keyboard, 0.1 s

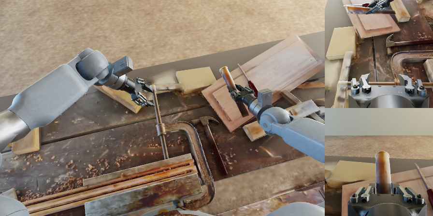R 331 851 570, -28 49 83, 95 1 32, 34. L -41 746 441, 58 81 8, 13 0 -99, 65. Camera 965, 0 88 47, 100 0 0

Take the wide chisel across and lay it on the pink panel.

R> d2 f4 w2 i1 e1 j1 x34 L> z2
